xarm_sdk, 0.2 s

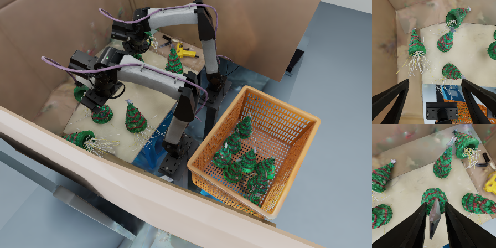R 380 -83 226, 48 -29 -83, -47 -88 3, 30. L 278 259 301, 44 -1 -90, 1 -100 1, 90. Camera -235 586 968, 24 -48 -85, -89 -45 0
right.set_servo_cartesian([379.5, -82.8, 226.2, 177.8, -33.8, -27.0])
right.set_gripper_position(283)
left.set_servo_cartesian([277.6, 258.5, 300.8, 179.4, -26.3, 0.6])
left.set_gripper_position(850)

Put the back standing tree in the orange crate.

right.set_servo_cartesian([320.0, -69.0, 233.0, 178.9, -34.4, -20.7])
right.set_gripper_position(0)
left.set_servo_cartesian([277.6, 258.5, 300.9, 179.4, -26.3, 0.6])
